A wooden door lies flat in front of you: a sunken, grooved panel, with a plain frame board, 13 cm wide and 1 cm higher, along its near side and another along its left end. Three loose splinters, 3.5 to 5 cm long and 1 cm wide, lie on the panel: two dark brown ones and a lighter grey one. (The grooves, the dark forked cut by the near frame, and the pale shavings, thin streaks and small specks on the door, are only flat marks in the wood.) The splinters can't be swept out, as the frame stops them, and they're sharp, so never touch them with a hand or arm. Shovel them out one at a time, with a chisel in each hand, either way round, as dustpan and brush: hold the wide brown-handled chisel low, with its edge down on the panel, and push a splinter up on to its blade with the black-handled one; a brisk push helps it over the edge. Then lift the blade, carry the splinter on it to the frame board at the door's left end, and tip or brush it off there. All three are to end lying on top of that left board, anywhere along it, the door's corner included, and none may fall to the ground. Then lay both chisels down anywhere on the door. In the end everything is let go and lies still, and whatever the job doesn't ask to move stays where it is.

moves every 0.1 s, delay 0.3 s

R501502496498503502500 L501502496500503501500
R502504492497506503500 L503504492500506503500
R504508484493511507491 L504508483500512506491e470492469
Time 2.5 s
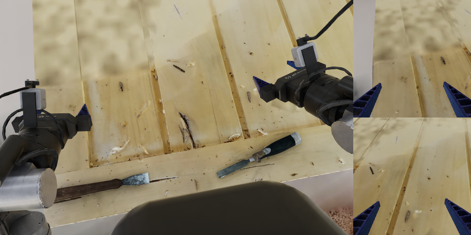C571 R560663341462557573590502544103e609637232 L428666317497559581600502502103e436660210

R505511477490516510491 L507510476501517507491e462487458
R506512473489518511486 L507515470500519509485
R505513471489518511491 L508515469500520509489
R506513472488519511487 L507514469500520509484
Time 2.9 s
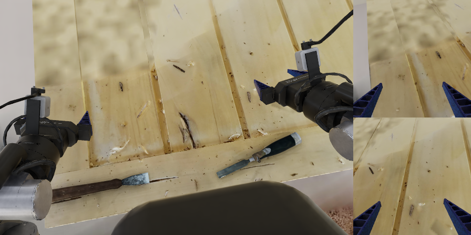C571 R561666336467560573594513532098e607639229 L430667313505558581599507488098e430658203

R505513472488519512490 L506514470500519509489
R506512472489519512486 L507514470500519509485
R507513471488519511491 L507515470500520509490
R506513472488519511487 L507515469500520509485
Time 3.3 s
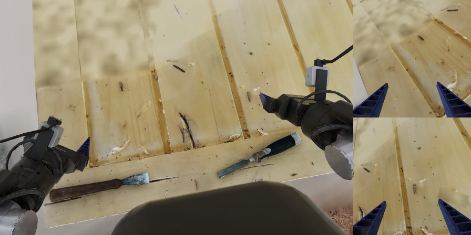C571 R563671325476568569595532501081e602644222 L435673301522560577589520459079e419651186

R506513472489520512490 L506516469500519509489
R507513472488520512488 L507515470500520509487
R507513471488519511493 L507515470500520508492e471462489
R506513472488519511494 L508515470500520508493e466455494
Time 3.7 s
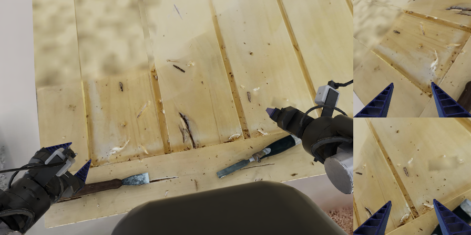C571 R566678311483577562581547464063e596648215 L439679287537563568566533433059e410638175

R506514471488519512500 L508517467499520509500
R506513473489519511500e498495483 L508516469499519509500
R506513473489518511500e504492482 L508517468499520509500
R504509480492512507500 L506512476499514506500e475449538
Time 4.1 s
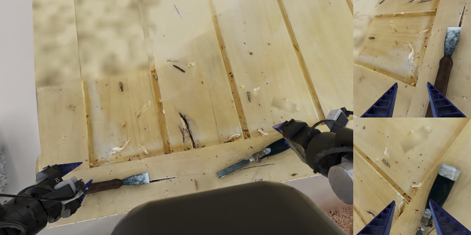C571 R568683301485584553562549439055e591649209 L442683277547567558543540419050e399624173

R505506487495509505500 L503508484499509504500
R502503494497504502500e505495495 L503503494500504502500
R502502497e507495498
Le499497504
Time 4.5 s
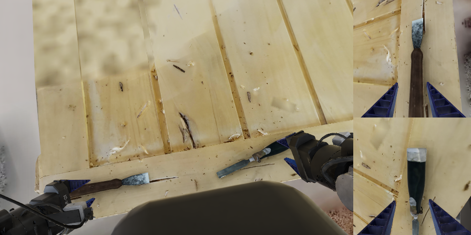C571 R570687292485588545540547421054e591648204 L445689266551573546518543411049e384598186

Le498495505
hold
hold
hold
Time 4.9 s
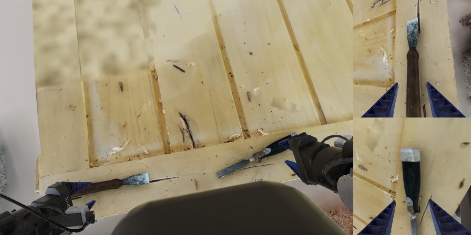C571 R570687291485589543538546419054e592647203 L445689266551573545516543411049e383597188

R499504502500500501495 L503502502500501499495
R498507504500500500495 L506506503500501499495
R497513506500500500491 L508512507500500500491
R495516509501500500493e499501502 L511516509500500500493
R496517508500501500494e500501502 L511516510500500500494e502524510
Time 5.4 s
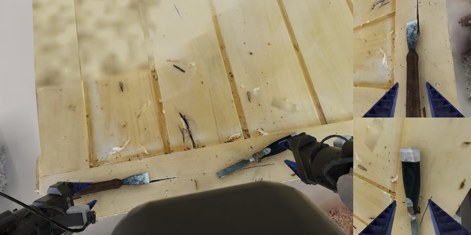C571 R570689292485589543537546419050e592647203 L447690266552573544515543411045e383599189

R497517507 L510516510e501517514
R498512506 L508511507
R498507504 L505507504
R499502502500500500460 L502503502500499500463
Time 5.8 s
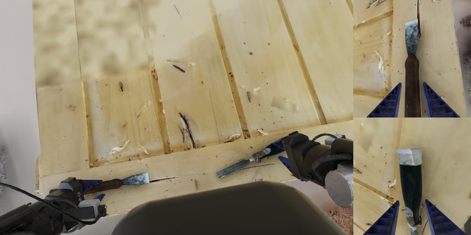C571 R569695294485589544537546419042e591648204 L450696269552573544516543411037e385608190

R500500502500500500460 L500501500500499500463e498497505
R500500501500500500467 L500501499500500500472e497494506
R500500501500500500467 L500501499500501500472
R500500500500500500467 L500500500500500500472
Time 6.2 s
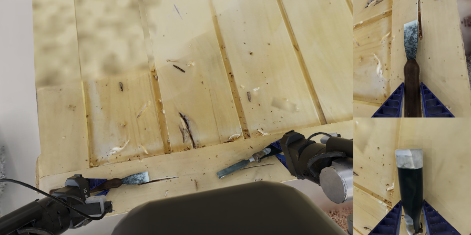C571 R568697296485589543537546419033e590649204 L452698271552573545516543411029e385612192

hold
hold
hold
hold
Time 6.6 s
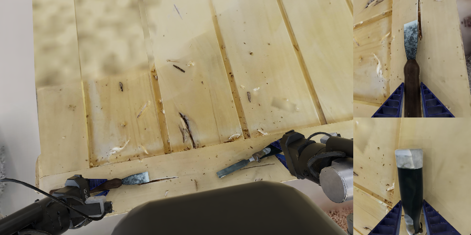C571 R568697296485589543537546419033e590649205 L452698271552573544516543411029e384611193

R500494500 L500496500
R501489500 L500491500
R504481506 L505485505
R507477510502501498490 L511483509500501501490e498498510
R513481518503503497490 L524486520501502502490e504521517
R516486523504504496490 L533490528502502503490
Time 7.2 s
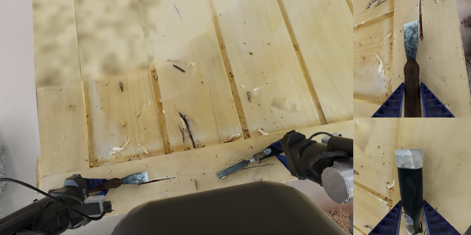C571 R568695295484589542537545419033e591648206 L452696271552573544516542411029e384611193

R521489527503505495490 L542491535502502502490
R522489529503505495490e517494524 L544492538501502503490
R524488531503506495490e518492525 L545492540501502503490
R523489530503505495490 L545493540502502503490
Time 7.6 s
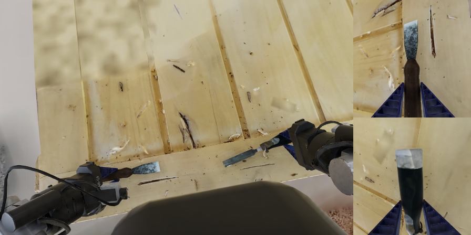C571 R574689303491588546535546418033e595648213 L464692281549576543513543411029e389623203

R521489529503505495490 L545494540501502504490
R521488529503506494490 L545494539501502504490
R521488530502506494490 L545493540501502504490
R520489530502505495490e512489527 L544494538501502504490
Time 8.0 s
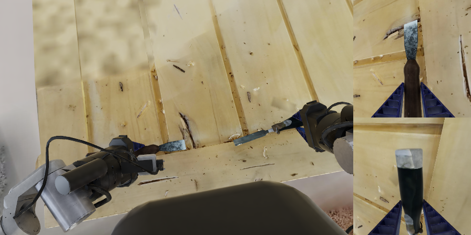C571 R583685313500587549532547417033e599646222 L480690295547577543510544411029e401638220

R520494530502505495490e511489523 L544498539501502504490
R520499529502505494490 L543502539501502504490
R518501529502506495490 L543505539501502504490
R518501530502506495490 L543507540501501504490
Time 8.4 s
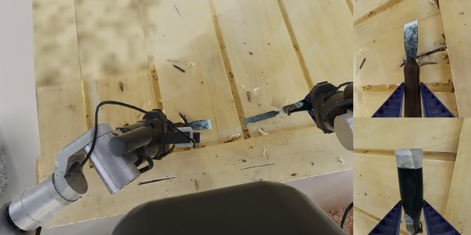C571 R591682325511586551528546416033e602644232 L499688310544579542505545411029e419642242

R516502527502505495490 L538508536500501504490
R515503524502504496490 L533509531500501504490
R510505517501503497490 L522510522
R507506512501502498490 L514511514
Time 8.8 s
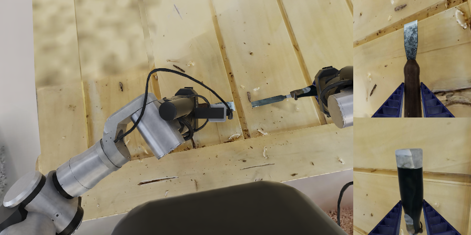C571 R599683336521583551525546415033e602643241 L517691325541581541500545411029e438639255

R502506507 L504510508e504489509
R501506503 L501507504e498489509
R500503503 L497504504
R501503501 L499503502
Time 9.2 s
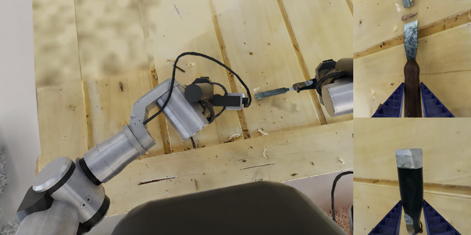C571 R602686342526582551523546414033e600642245 L526695333539583541499545411029e450635261

hold
Le499496503
Le499496503
R501499501 L499500502
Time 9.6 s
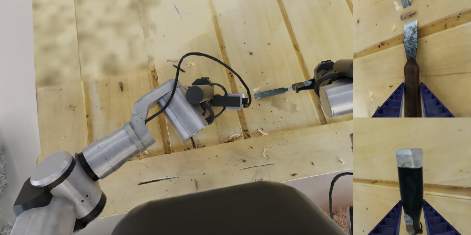C571 R602688342526582551523546414033e600643245 L525697334539582541499545411029e450633262

hold
hold
hold
hold
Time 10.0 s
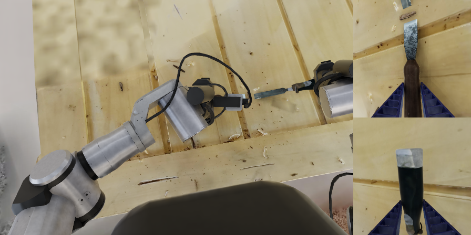C571 R602688342526582551523546414033e600643245 L525697334539583541499545411029e450632263

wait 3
L500500500501500501490
R500500500 L500501500
R477498498
R453496496 Le499492505
R460496498 Le498490507
R487496500
R505496499
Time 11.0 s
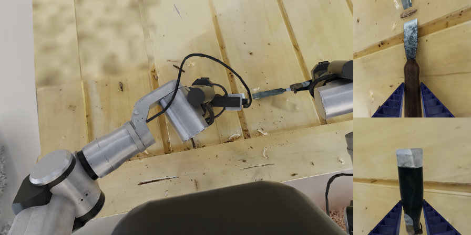C571 R594688341527582551522546414033e598644246 L526698333538582542499546411029e450632263

R509494500
R518492501 L498498500500500498490
R524492501 L497495499500500496490e486496502
R528491502 L494489498500500491490e474498499
